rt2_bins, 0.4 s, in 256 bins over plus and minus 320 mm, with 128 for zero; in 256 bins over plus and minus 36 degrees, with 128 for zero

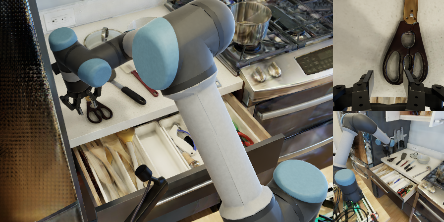R 628 303 63, 8 -13 -99, 11 -98 14, 40. Camera -374 508 982, 65 -32 -69, -44 -90 0

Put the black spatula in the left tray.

0 142 105 130 139 133 138 135
